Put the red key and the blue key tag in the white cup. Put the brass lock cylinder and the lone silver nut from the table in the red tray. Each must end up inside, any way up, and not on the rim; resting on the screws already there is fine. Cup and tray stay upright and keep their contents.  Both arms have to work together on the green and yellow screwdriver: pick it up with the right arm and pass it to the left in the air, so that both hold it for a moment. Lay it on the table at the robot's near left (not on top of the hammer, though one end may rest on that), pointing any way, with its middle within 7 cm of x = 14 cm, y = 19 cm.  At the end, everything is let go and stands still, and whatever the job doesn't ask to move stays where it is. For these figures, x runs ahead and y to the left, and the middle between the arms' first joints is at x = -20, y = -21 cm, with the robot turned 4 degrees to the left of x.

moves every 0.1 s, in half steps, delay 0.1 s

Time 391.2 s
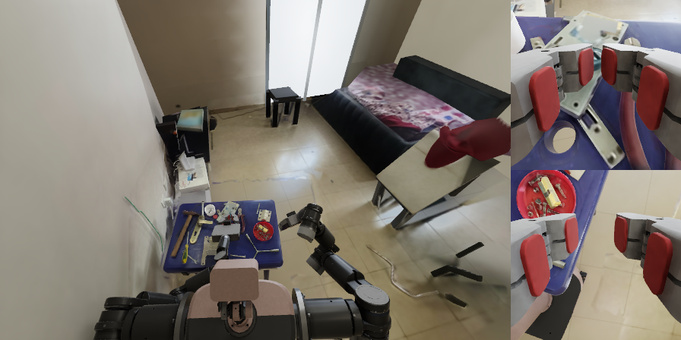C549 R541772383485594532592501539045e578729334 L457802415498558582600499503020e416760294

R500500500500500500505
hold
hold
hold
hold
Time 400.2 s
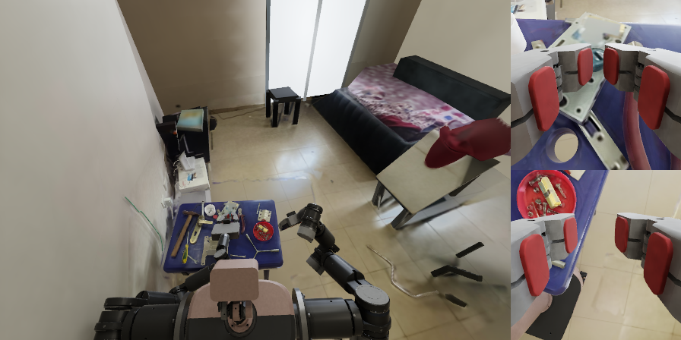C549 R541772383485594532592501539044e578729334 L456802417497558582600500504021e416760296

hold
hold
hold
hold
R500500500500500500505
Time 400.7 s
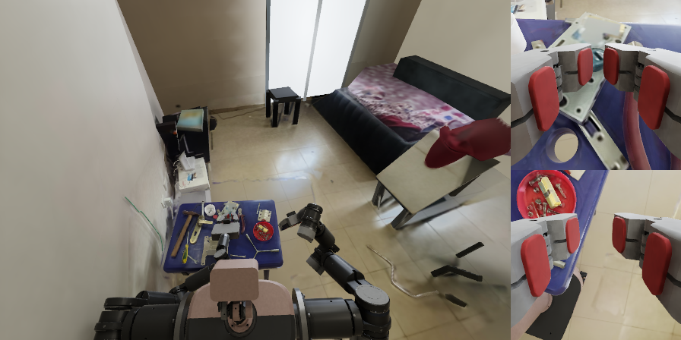C549 R541772383485594532592501539048e578729334 L456802417497558582600500504021e416760296

hold
hold
hold
hold
hold
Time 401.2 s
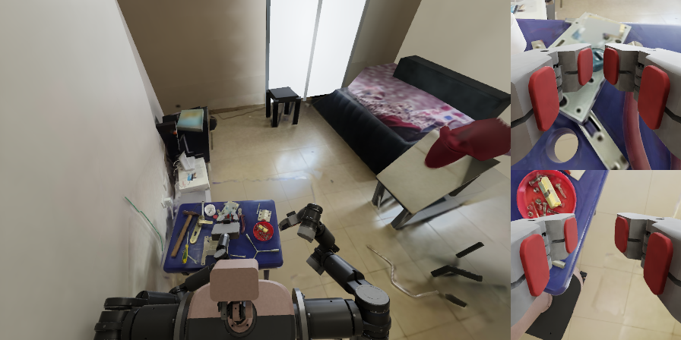C549 R541772383485594532592501539044e578729334 L456802417497558582600500504021e416760296

hold
R500500500500500500505
hold
hold
R500500500500500500505
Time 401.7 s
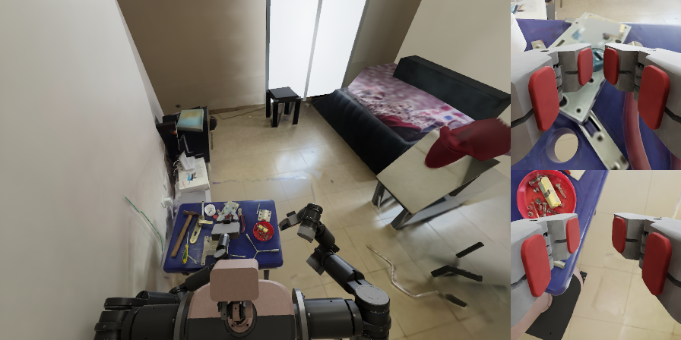C549 R541772383485594532592501539048e578729334 L456802417497558582600500504021e416760296

hold
hold
hold
hold
hold
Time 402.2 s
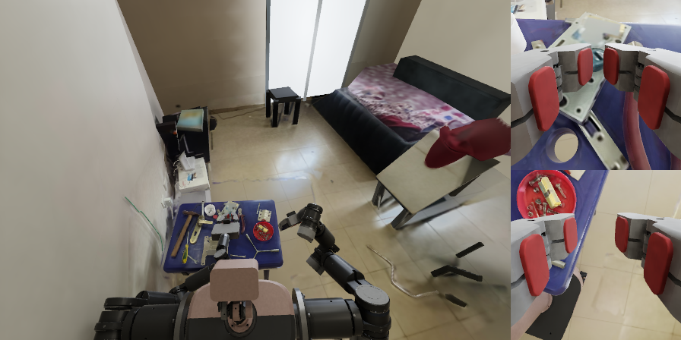C549 R541772383485594532592501539045e578729334 L456802417497558582600500504021e416760296

hold
hold
hold
hold
R500500500500500500505
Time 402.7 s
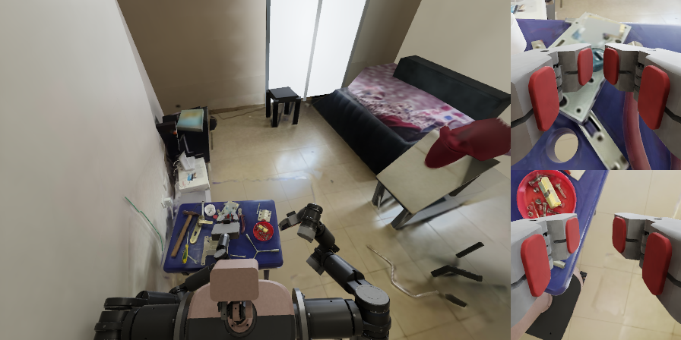C549 R541772383485594532592501539049e578729334 L456802417497558582600500504021e416760296

hold
hold
hold
hold
L500498500
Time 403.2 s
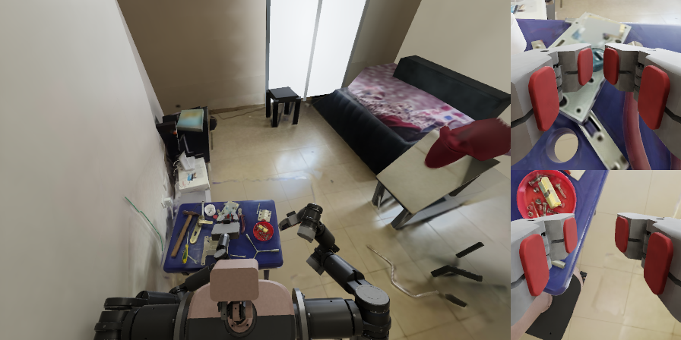C549 R541772383485594532592501539047e578729334 L456802417497558582600500504021e416760296

L500496500
hold
hold
L499500502
R500500500500500500505
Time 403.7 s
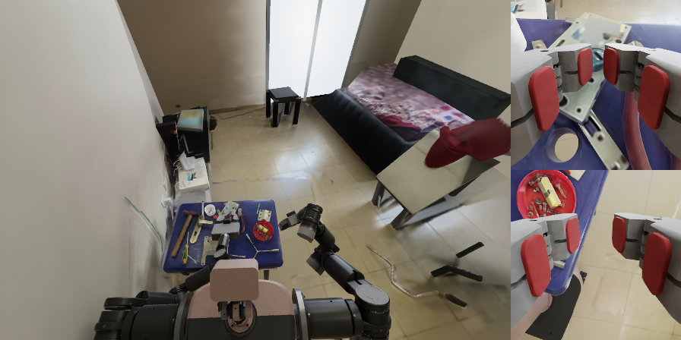C549 R541772383485594532592501539045e578729334 L456802417497558581600500504021e416760296

L499500504
L500500506
L498500507
L497498505
L499500504
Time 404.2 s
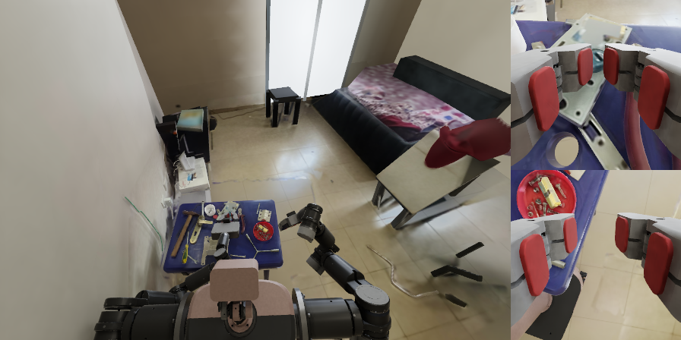C549 R541772383485594532592501539045e578729334 L456802418497558581600499504021e416759297

L499500504
L497500505
L497500505
L500500506
R500500500500500500505 L500500506
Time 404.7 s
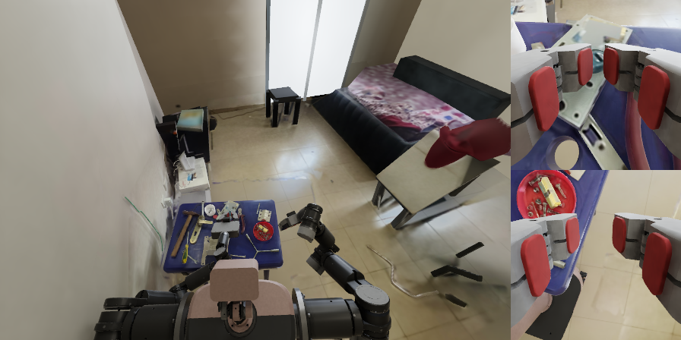C549 R541772383485594532592501539049e578729334 L456802420497558582600500504021e416759297

L497500505
L497500505
L497500505
L497500505
L499500504
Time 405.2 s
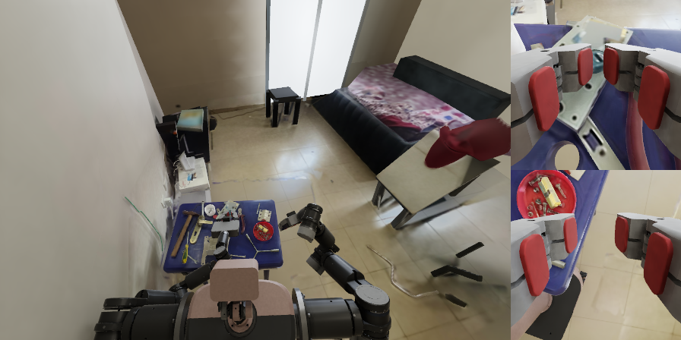C549 R541772383485594532592501539046e578729334 L456802421497558581600499504021e416758298

L500500506
R500500500500500500505 L498500507
L497500505
L499500504
R500500500500500500505 L499500504
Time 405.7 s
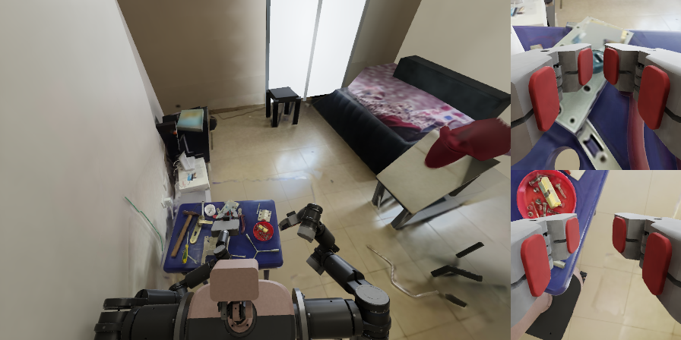C549 R541772383485594532592501539049e578729334 L455802422497558582600500504021e416758299

L497500505
L497500505
L498500507
L500500506e491496511
L497500505e491496511
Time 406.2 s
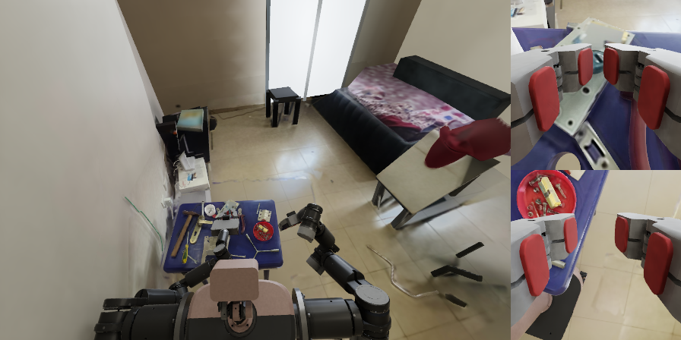C549 R541772383485594532592501539044e578729334 L456802423498558581600499504021e415757300

L498498507
L497500505
L499500504
hold
R500500500500500500505
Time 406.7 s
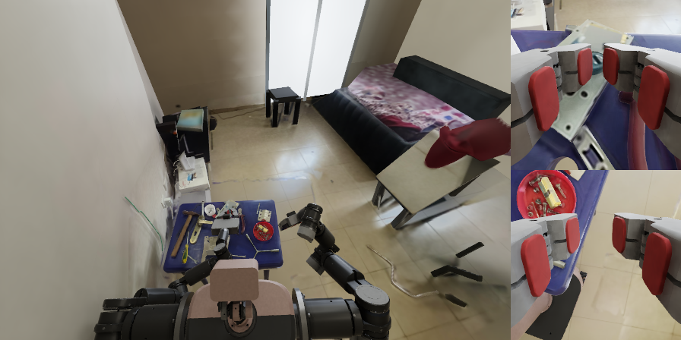C549 R541772383485594532592501539045e578729334 L455802424497558582600500503021e415757301

hold
hold
hold
hold
hold
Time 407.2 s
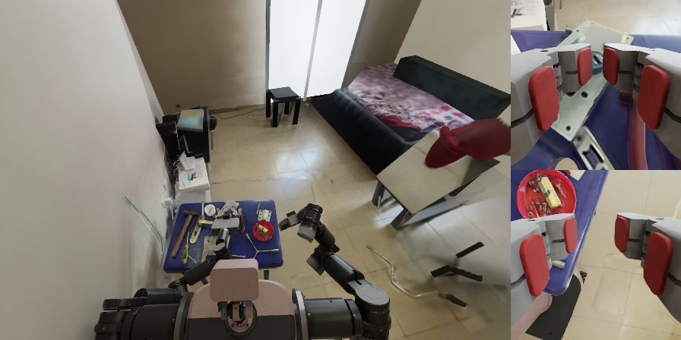C549 R541772383485594532592501539046e578729334 L455802424497558582600500503021e415757301

hold
R500500500500500500505
hold
hold
R500500500500500500505
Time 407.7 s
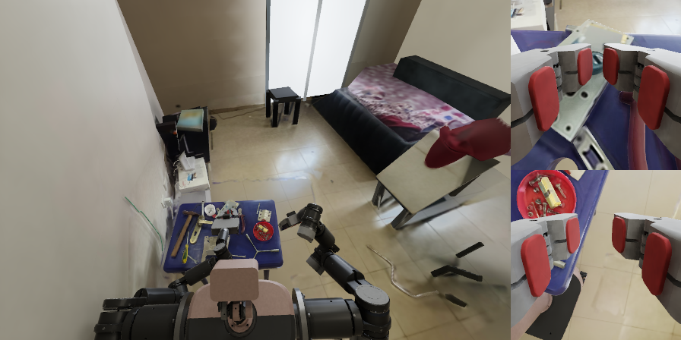C549 R541772383485594532592501539048e578729334 L455802424497558582600500503021e415757301

hold
hold
hold
hold
hold
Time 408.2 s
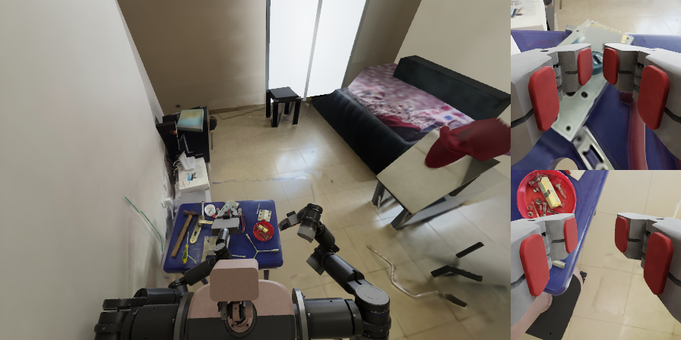C549 R541772383485594532592501539044e578729334 L455802424497558582600500503021e415757301

hold
hold
hold
hold
R500500500500500500505
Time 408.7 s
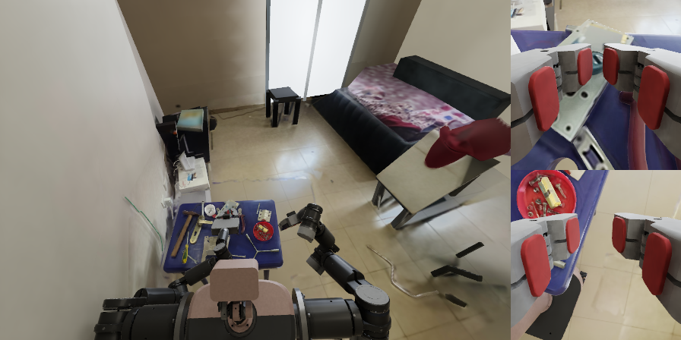C549 R541772383485594532592501539048e578729334 L455802424497558582600500503021e415757301

hold
hold
hold
hold
hold
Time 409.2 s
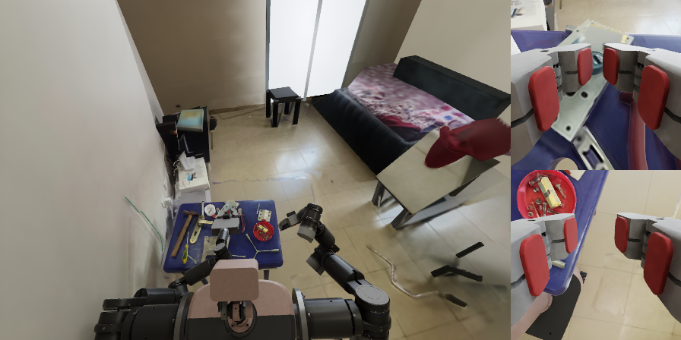C549 R541772383485594532592501539046e578729334 L455802424497558582600500503021e415757301

hold
R500500500500500500505
hold
hold
R500500500500500500505
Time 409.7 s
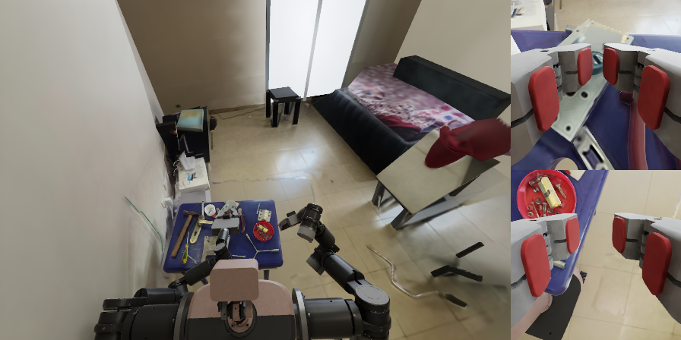C549 R541772383485594532592501539048e578729334 L455802424497558582600500503021e415757301

hold
hold
hold
R500500500500500500505
hold
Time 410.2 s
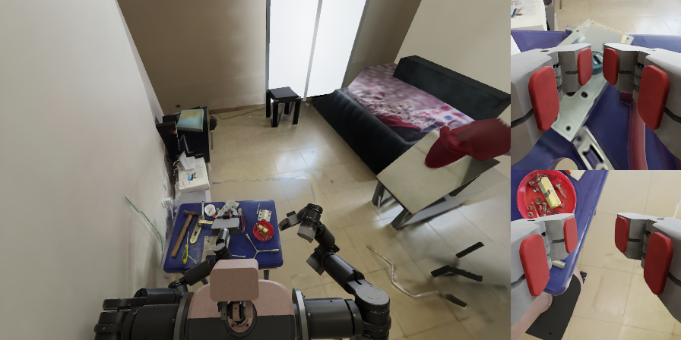C549 R541772383485594532592501539046e578729334 L455802424497558582600500503021e415757301

hold
R500500500500500500505
hold
hold
hold
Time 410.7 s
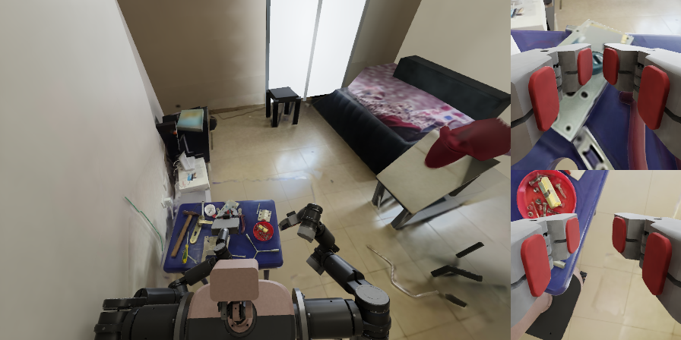C549 R541772383485594532592501539045e578729334 L455802424497558582600500503021e415757301

hold
hold
hold
hold
hold
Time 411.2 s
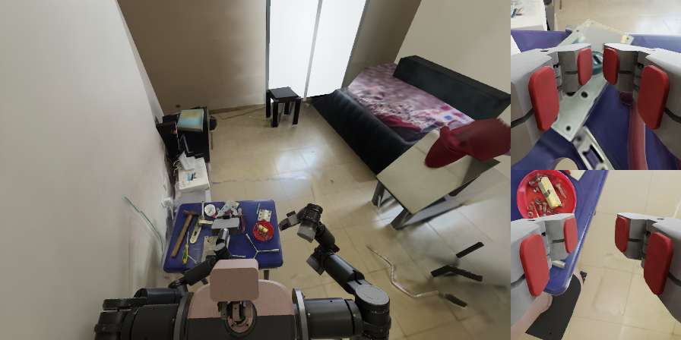C549 R541772383485594532592501539046e578729334 L455802424497558582600500503021e415757301

L499496498
R500500500500500500506 L499492498
L499494498
hold
hold
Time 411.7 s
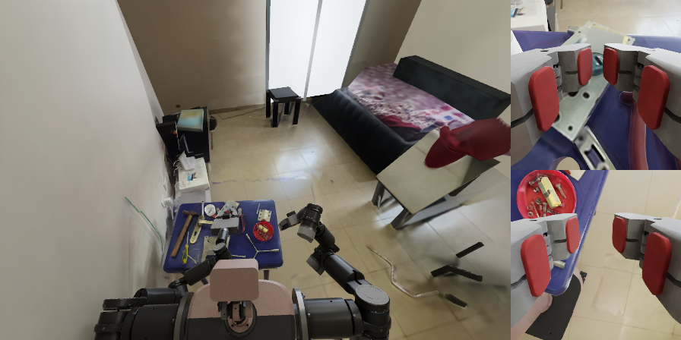C549 R541772383485594532592501539045e578729334 L455801424497558581600499504021e415757301

hold
hold
hold
hold
hold
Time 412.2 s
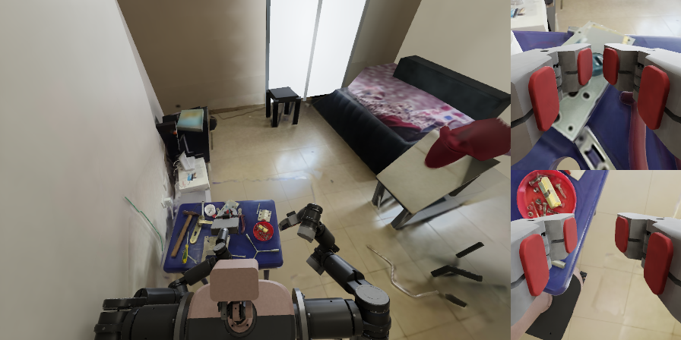C549 R541772383485594532592501539046e578729334 L455801424497558581600499504021e415757301

hold
R500500500500500500505
hold
hold
L500486500500502500540
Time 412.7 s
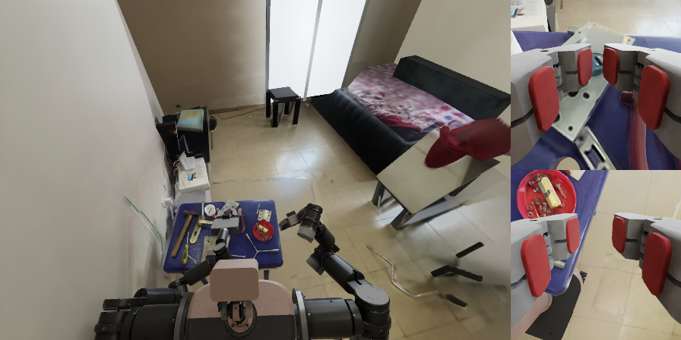C549 R541772383485594532592501539045e578729334 L455801424497558581600499504021e414757301

L500474500502504499540
L496468507508522500526
L490466514513540500510
L483478512511534501500
L486484508509526502500e435516486
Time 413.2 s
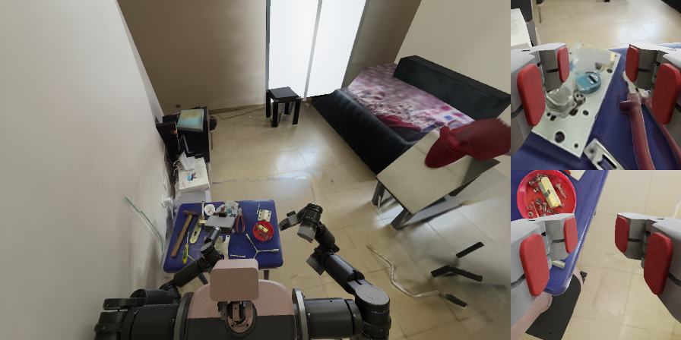C549 R541772383485594532592501539046e578729334 L453793427515552584598500482072e402761300

L493494504504514501500e473508487
R500500500500500500506 L494500502
hold
hold
hold
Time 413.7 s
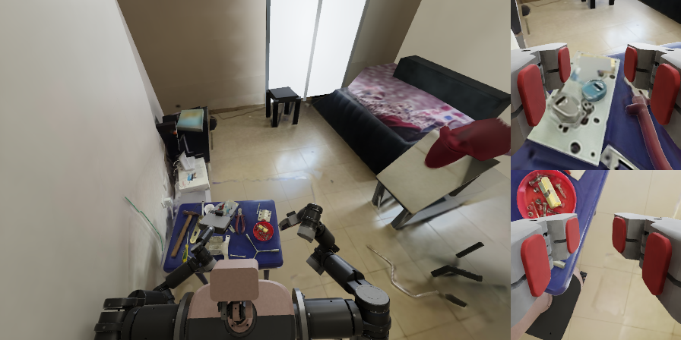C549 R541772383485594532592501539045e578729334 L453792427521550584597501475068e396763298

hold
hold
hold
hold
hold
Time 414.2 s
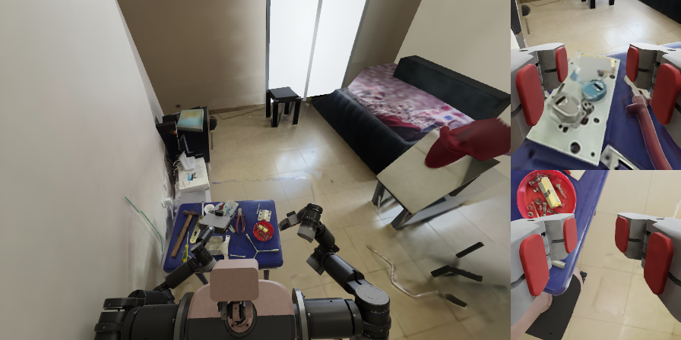C549 R541772383485594532592501539046e578729334 L453792427521550584597501475065e396763298

L500500500500500500506
hold
hold
L500500500500500500507
hold
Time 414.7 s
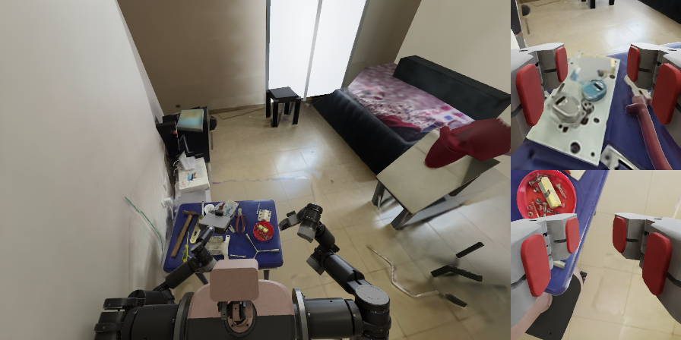C549 R541772383485594532592501539045e578729334 L453792427521550584597501475070e396763298

hold
L500500500500500500505
hold
hold
hold
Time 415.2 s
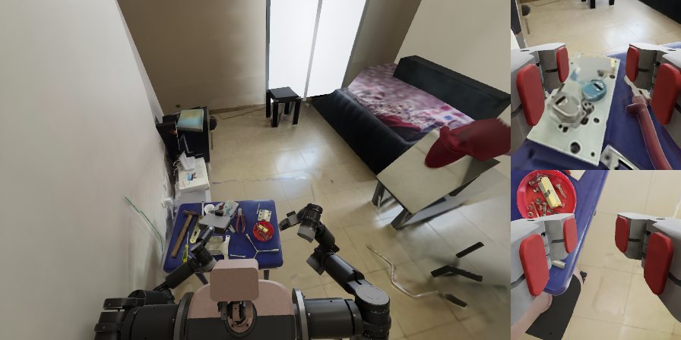C549 R541772383485594532592501539047e578729334 L453792427521550584597501475072e396763298

hold
R500500500500500500505 L500500500500500500506
hold
hold
L500500500500500500506
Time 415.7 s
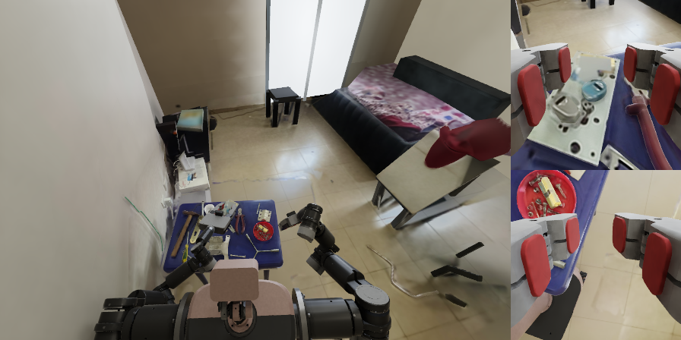C549 R541772383485594532592501539046e578729334 L453792427521550584597501475073e396763298

hold
hold
L500500500500500500507
R500500500500500500505
hold
